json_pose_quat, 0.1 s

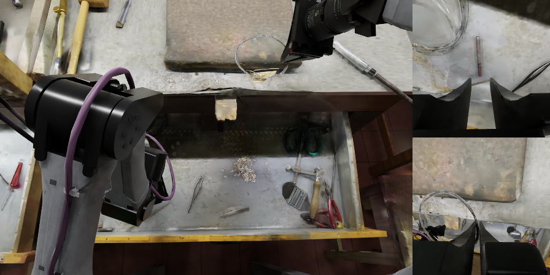R 453 -137 85, 46 21 -86, -1 -97 -24, 5. L 239 165 -201, 43 7 -90, 26 -96 5, 29. Camera 100 43 531, 37 -3 -93, -2 -100 2
{"right": {"position": [0.453, -0.137, 0.085], "rotation": [0.115, -0.964, 0.032, -0.237], "gripper": 0.005}, "left": {"position": [0.239, 0.165, -0.201], "rotation": [0.003, -0.966, -0.134, -0.222], "gripper": 0.029}}

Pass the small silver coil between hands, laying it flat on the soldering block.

{"right": {"position": [0.528, -0.154, 0.083], "rotation": [0.125, -0.963, 0.002, -0.237], "gripper": 0.000}, "left": {"position": [0.244, 0.167, -0.223], "rotation": [0.013, -0.964, -0.141, -0.227], "gripper": 0.030}}
